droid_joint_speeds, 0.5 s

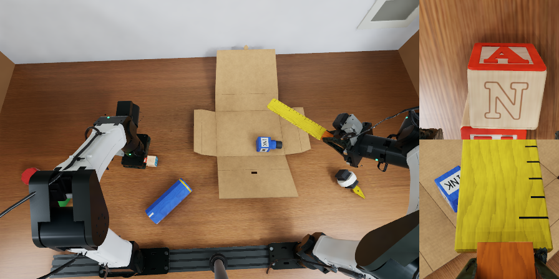R joints -38 89 68 -65 -52 -85, 301 -313 192, 52 59 -62, 76 -65 1, 20. L joints -1 105 65 -50 0 -84, 316 241 33, 0 0 -100, 99 -11 0, 58. Camera 68 20 797, 37 -1 -93, -4 -100 -1

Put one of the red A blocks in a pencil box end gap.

[0.00, 0.00, 0.00, 0.00, 0.00, 0.00, 0.84, 0.00, -0.01, -0.01, 0.00, 0.00, -0.01, 0.48]
